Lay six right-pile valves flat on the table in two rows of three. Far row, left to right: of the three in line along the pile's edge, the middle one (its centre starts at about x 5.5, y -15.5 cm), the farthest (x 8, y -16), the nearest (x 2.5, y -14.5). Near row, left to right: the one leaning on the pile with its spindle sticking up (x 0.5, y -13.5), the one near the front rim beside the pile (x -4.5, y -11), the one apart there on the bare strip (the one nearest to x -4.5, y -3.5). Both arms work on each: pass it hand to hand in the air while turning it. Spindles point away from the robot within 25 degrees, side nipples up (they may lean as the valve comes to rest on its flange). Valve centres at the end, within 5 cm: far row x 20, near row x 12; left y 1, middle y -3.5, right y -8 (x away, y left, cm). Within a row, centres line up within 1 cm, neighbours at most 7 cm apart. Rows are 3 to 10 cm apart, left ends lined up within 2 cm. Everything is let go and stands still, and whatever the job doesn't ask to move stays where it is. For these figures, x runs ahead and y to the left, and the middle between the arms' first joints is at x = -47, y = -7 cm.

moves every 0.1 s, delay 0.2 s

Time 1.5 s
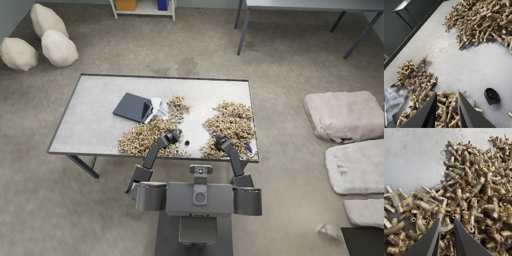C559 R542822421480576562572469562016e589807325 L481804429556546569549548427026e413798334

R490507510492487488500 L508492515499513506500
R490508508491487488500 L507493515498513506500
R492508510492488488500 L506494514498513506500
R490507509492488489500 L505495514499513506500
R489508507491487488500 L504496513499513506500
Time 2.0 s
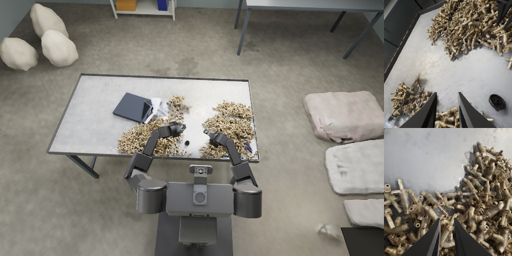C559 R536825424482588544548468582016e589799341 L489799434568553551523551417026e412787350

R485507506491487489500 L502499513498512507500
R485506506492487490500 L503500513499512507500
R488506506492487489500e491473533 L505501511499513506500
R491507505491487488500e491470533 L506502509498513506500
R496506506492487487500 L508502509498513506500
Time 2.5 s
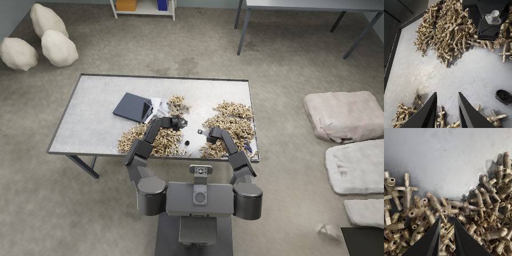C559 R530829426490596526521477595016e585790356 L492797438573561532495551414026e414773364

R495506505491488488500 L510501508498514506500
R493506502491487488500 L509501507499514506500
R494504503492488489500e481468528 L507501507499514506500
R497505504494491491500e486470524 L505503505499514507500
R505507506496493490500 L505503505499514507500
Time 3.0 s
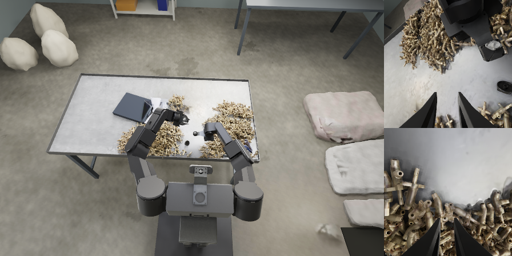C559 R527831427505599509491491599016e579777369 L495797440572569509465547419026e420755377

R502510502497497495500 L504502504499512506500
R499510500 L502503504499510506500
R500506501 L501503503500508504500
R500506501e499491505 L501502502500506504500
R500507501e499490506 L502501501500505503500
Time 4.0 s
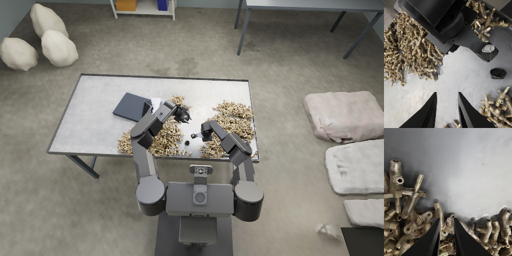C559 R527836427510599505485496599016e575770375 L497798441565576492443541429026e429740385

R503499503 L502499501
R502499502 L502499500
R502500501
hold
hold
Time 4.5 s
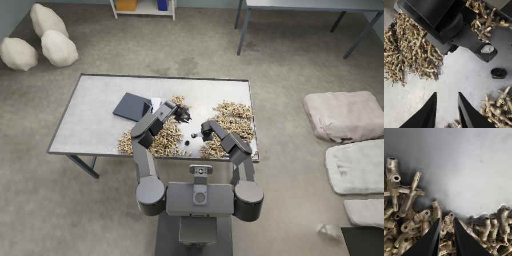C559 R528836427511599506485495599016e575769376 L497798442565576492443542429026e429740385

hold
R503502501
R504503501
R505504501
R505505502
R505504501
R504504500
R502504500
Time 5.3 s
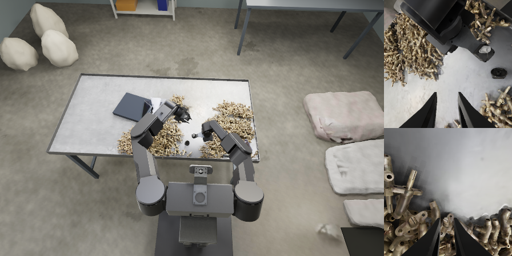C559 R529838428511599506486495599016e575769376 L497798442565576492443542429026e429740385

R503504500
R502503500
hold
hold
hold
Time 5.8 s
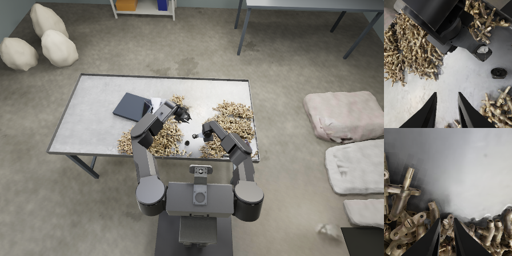C559 R530839428511599506486496599016e574769376 L497798442565576492443542429026e429740385

hold
R499500500500500500484
R499500500500500500484
hold
hold
hold
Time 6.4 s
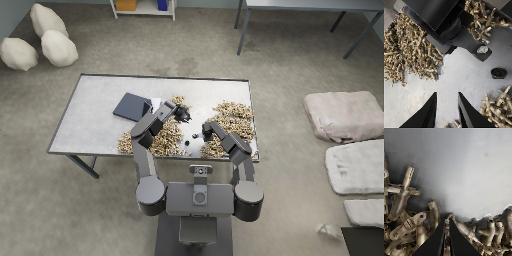C559 R530839428511599506486496599005e574769376 L497798442565576492443542429026e429740385

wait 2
R498497500
R497495500
R495492501
R493489501
R493485501
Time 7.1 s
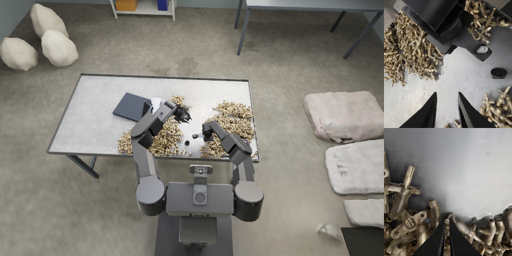C559 R530838428513599505486497599005e574769376 L497798442565576492443542429026e429740385

R492482501
R493477502501499503496
R494474502502499503496 L499499500
R495477504503494504496e511482507
R496482504504490505496e512478508
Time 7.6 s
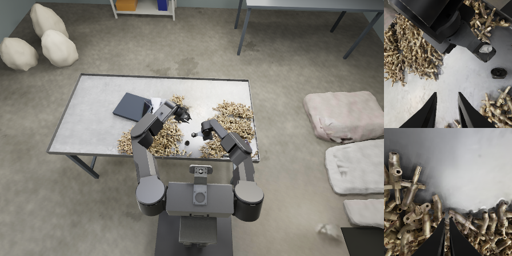C559 R528831428513599505486496599005e575767377 L497798442565576492443542429026e429740385

R502483507506485501496
R495486504506482504496
R491487501505481505496
R492485502505481505496
R493483504506481505496
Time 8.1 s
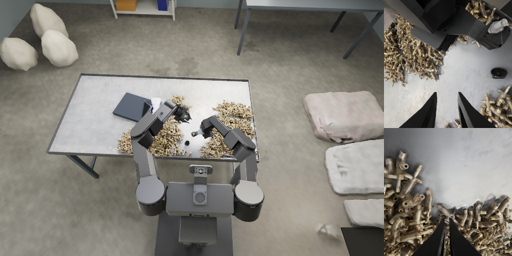C559 R524824430500599515458486590005e579758379 L497798442565576492443542429026e429740385

R493483504506481505496 L500499500
R492484502506481505496e511469507
R492484501506480504496e510466507
R498484502507480502496 L499499500
R494486500505481505496
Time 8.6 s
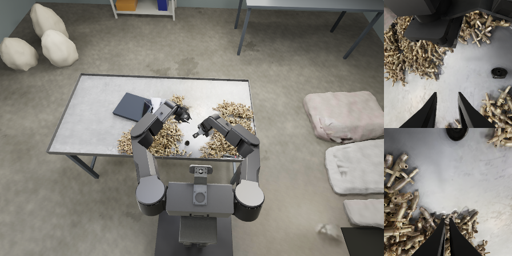C559 R519817433484596523433472569005e583748382 L497797442565576493443542429026e429740385

R495489498506480504496
R495488499506481503496
R496488499505481503496
R496489499505481504496
R497491499505481504496
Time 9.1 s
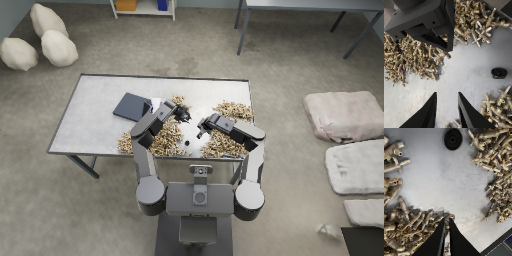C559 R515811435469592525418461542005e585738383 L497797442565576493443542429026e429740385

R499493499505482504496
R499495499504482504496
R499496498504482504496
R500498501505483503496
R501499502505484504496
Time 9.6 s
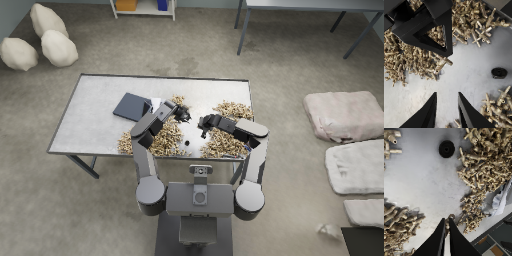C559 R511807435452586519413450507005e587731383 L497797442565576493443542429026e429740385

R503500504504484504496
R505502504504484504496
R506503505505485504496
R505505503504485504496 L500501500
R506507502503485504496 L502503500
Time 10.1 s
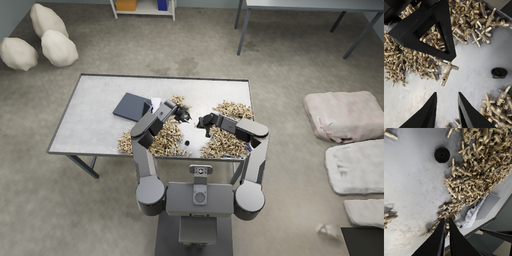C559 R508803435439579508424444468005e587731383 L497797442565576493443542429026e429740385

R505510502503485504496 L505505499
R502514500502487503496 L506508499
R499514498501490503496 L509510498
R494511495501490503496 L509509498
R495510495500493502496 L511510497
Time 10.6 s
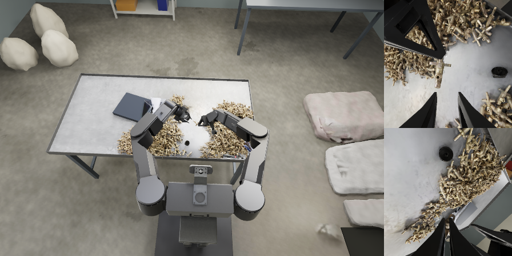C559 R510803437433574498439444445005e586733383 L497797442565576494443542430026e429740385

R496510496499495502496 L513513496
R495509495499496501496 L513513496
R495510495 L511510496
R493508493 L508507497
R494508493 L507507497
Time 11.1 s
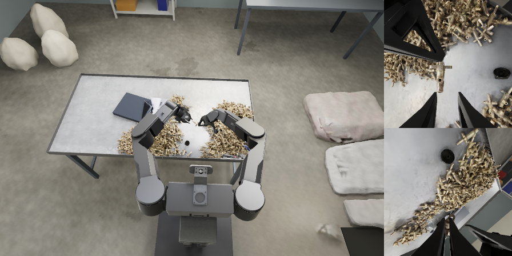C559 R511804438433574495443444440005e584735384 L499799442564576493443542430026e430741386

R494508493 L507507497
R494508493 L507507497
R494506494 L506505498
R496502497 L504502499
R498499499
hold
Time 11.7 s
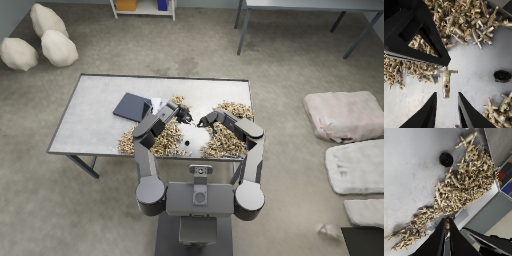C559 R509806436433574493443443440005e583736384 L500801441565576492442542430026e431742386

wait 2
L501501500
L502502500501501500500
L504505499
L505507498
L506508498
L506507499
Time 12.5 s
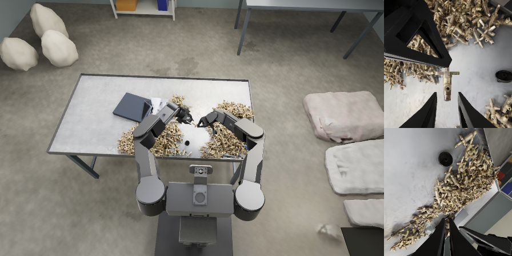C559 R509805436433574493444443440005e583736384 L502803441565576493442542430026e433743386

L505505500
L504505500
L504505500
L503504500
L503503500
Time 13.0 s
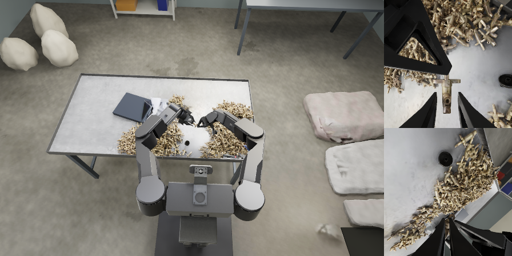C559 R509805436433574493444443440005e583736384 L504806441564576492442542430026e434744386

hold
hold
L500500500501500500473
L500500501501500500473
L500499499500501499487
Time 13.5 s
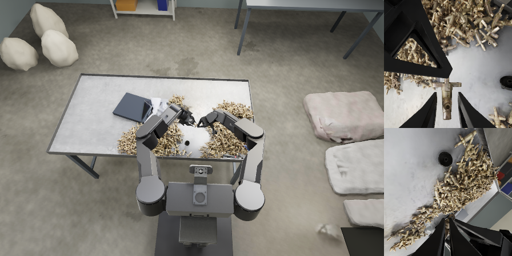C559 R509805436433574493444443440005e583736384 L505806441564576493442542430013e435745386

L499500500500501500489
L499500500500500500489
L500499500500500500489
hold
hold
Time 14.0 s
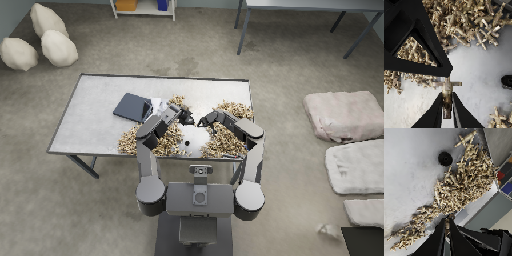C559 R509805436433574493444443440006e583736384 L505806441565576493442543431012e435745386

hold
hold
R501501500500500500517
R501500500500500500517 L500499501
R501501500500500500513
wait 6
R504496501
R509491502
R513485503500501500500 L500500500
R519479506500503500500 L499500501500498500490
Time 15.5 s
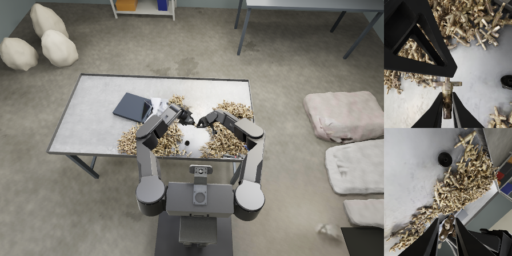C559 R510806435433574492444443440020e585736383 L504806441565576493442543431012e435745386

R518478507499508501500 L498500504499493499490
R514477508499512502500 L497498506498490497490
R510482503497515502500 L495499507497487496490
R508487501496517502500 L491501508496484497490
R506487499496516502500 L491501509496483497490
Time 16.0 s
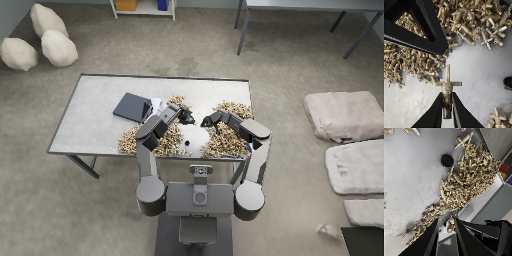C559 R517803436432573501433438458020e593734381 L504806444565576501453541422012e434749385

R506486500496516502500 L490499511496483496490
R507486501496516502500 L489500511496483496490
R508486501496517502500 L489501510496483496490
R508489502496518502500 L490503509496483495490
R507492501496517502500 L491505509496484496490
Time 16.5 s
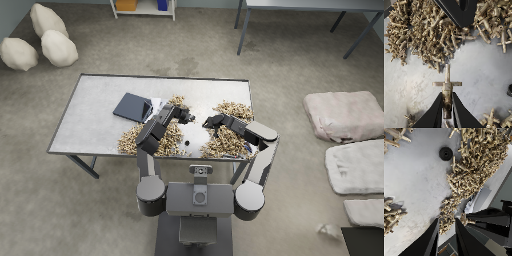C559 R521803435433573514426434486020e600733378 L501806449565574515477538410012e432757382

R507497500495517502500 L493508509495484496490
R508501498494517502500 L497508509496484495490
R509508496494517502500e512515492 L498510508496484495490
R509511496494517502500e511518491 L496512506496484496490
R508509496493518503500 L495511507496484496490
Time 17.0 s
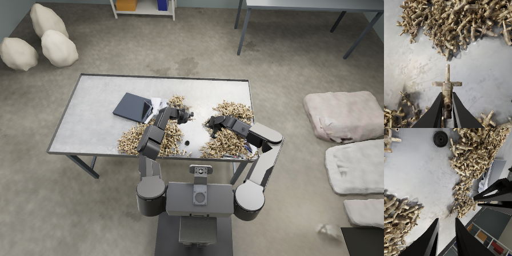C559 R525804437439573530428433517020e604735375 L497810454562573529506532405012e432767377

R508506498494518502500 L496510507496485496490e504516491
R508505499494518502500 L497509508496485496490
R509508498494518502500 L496509508497485497490
R509509498494518502500 L497511506496484496490
R509509498493518502500 L497512504496484496490
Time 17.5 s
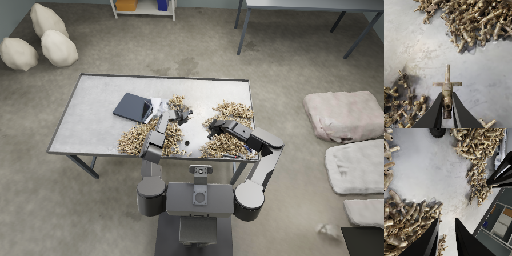C559 R528810435449576541444435550020e607744371 L493816460553574542537525411012e435777372

R508508500494518502500 L498510505497485496490
R507507501494518502500 L499507505497485496490
R506509500494518502500 L499506505497485496490
R505509500494518502500 L500506505498485496490
R504510500493518502500 L500508504497485497490
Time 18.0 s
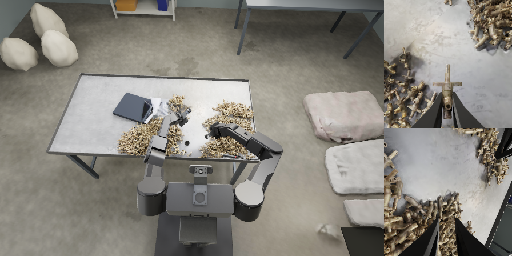C559 R533815434463580547466441573020e608752368 L490822463541575551563517424012e439784368

R501510501494518502500 L499508503497485497490
R498509502494518503500 L500508504497485497490
R498510500493517503500 L498509503497485497490
R500511501493518502500e491523495 L499510503497485497490
R500510501494518502500e490523495 L498512502496485497490
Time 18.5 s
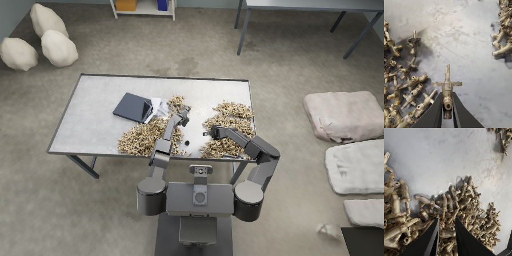C559 R536820434476584548492449586020e607760366 L489825466531576557581511442012e445788366

R496511499493518504500 L498514500495485497490
R498510499493518502500 L498514500495484498490
R498507502494518502500 L499514499496484498490
R497507501494518503500 L500513499496485497490
R497507500493518503500 L500511498495485497490
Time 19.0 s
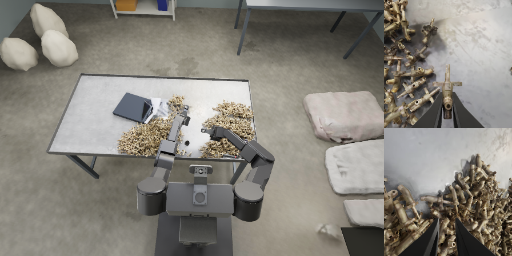C559 R538825434491589544527460587020e602770364 L488830468515579560595505470012e454790366

R496507499493517502500 L499510499495485498490
R495507502495513502500 L502508500496487498490
R494508502496509502500 L503506502497489498490
R497508503498505501500 L503501504499494498490e502491509
R498508503 L502501504e497492507
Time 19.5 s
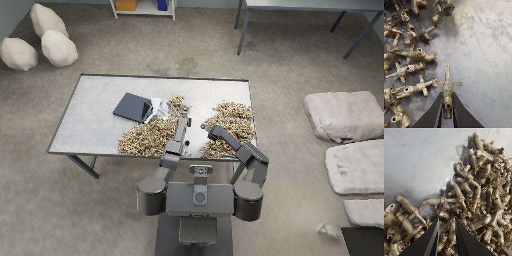C559 R538828434499593538548467581020e598774364 L488837466504583555600501492012e460789366

R498508503 L496502504501500503490
R497508503 L493504503
R496507502 L495502503
R497505501 L495499503
R497503500 L495495504
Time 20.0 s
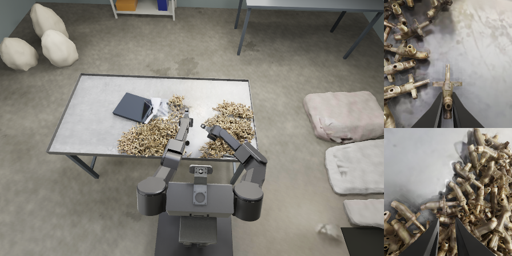C559 R538831435498593537550469581020e596775364 L490840466504583555600500494012e462788368

R497502500 L496494505
R496501500 L496494505
R496501500 L496494504
R496501500 L496496503
R497501500 L497498502
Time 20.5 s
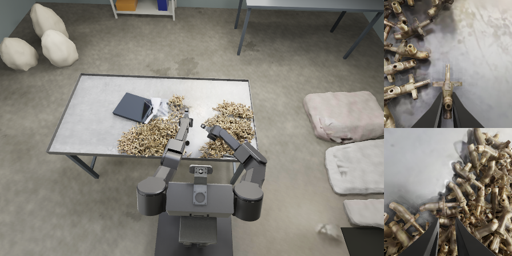C559 R538832435498593537551469580020e596775364 L490839467503583555600500494012e462787368

L498499501
L498498501
hold
hold
R499502500 L500502500
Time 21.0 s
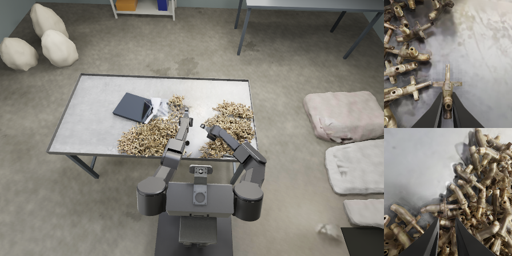C559 R537832435498593537550469581020e595775364 L490839467503583555600500494012e462787368

R499504500500499500500 L500504501500499500490
R499507500499498499500 L500505501
R499509500 L501507500499499499490
R500508502 L502507500
R500507502 L503507499
R501507502 L504506498
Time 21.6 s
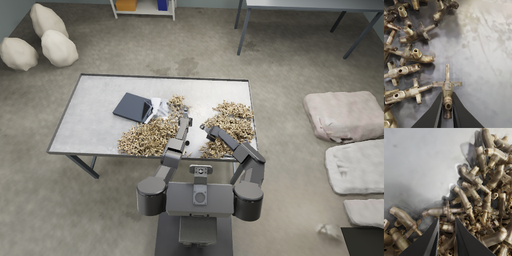C559 R536835436498593537549469582020e594776365 L488840468502583556600500496012e462786369

R501505502 L505505498
R501504501 L505504499e499495504
L505502499e499495504
hold
hold
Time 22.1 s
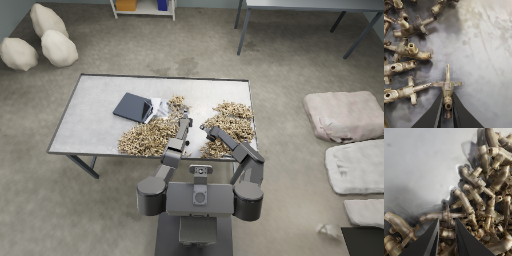C559 R537837436498593536549469582020e593776365 L490842468504583556600498496012e462785370

hold
R499500500500499500481 L499500500500500500516
R499500500500499500481 L499500500500500500516
R500499501500500500493 L499500500500500501513
hold
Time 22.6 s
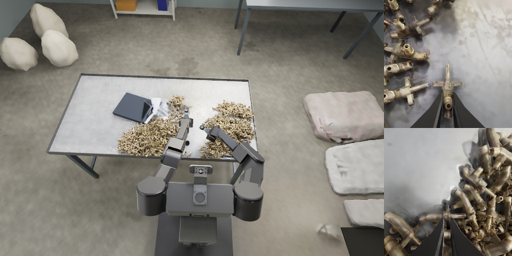C559 R537837436498593536548469582004e593776365 L490842468503583556600499496025e462785370

R500498499 L499495499
R498498498 L499491498
R497497496 L498485497
R496496494 L498484494
R496491495 L497490485503502505500
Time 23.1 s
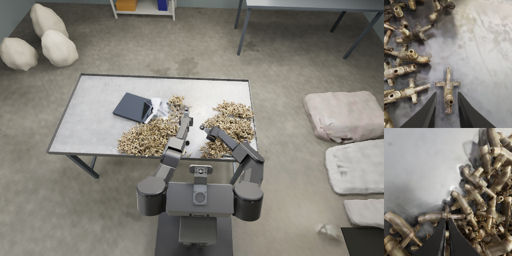C559 R536837436499593536548469582004e593776365 L490835468503583556600499496026e460787368

R498487496 L498491481506503509500e486521480
R500480499 L502492473508505512500e483524475
R501474500 L502490470509508516500
R505472502500502504497 L505489468510508515500
R508472504499503506497 L505488468510507515500
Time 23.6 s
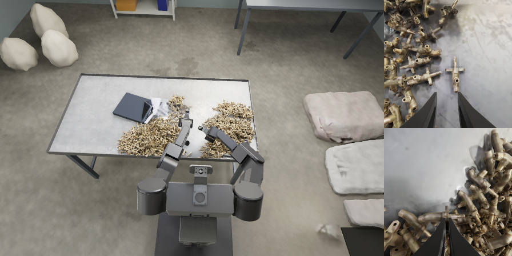C559 R533833432498594533547471584004e594776364 L487830458490575565597521490026e454794360

R509472504498504508497 L505487468509507514500
R508472503497505510497 L504488468509508514500
R508471503497505510497 L504488467510507515500
R509472502497504510497 L504490466509507515500
R508472501496504510497e517487499 L508491466508508515500
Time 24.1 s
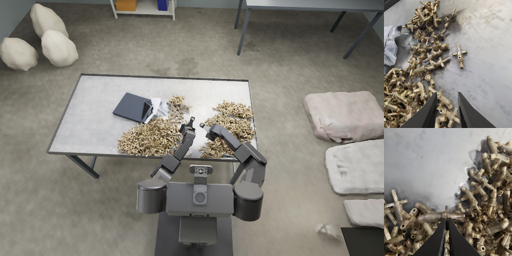C559 R533824430485596525555487582004e597775363 L487822444478557579585551487026e446802350

R507473500496505510497e517486500 L506490467508507515500
R507472503497505508497 L507491468508507514500
R504472501497504509497 L508491468508507515500
R500472501497505510497 L509492469508507515500
R500474500496505509497e511487501 L510493471507508515500
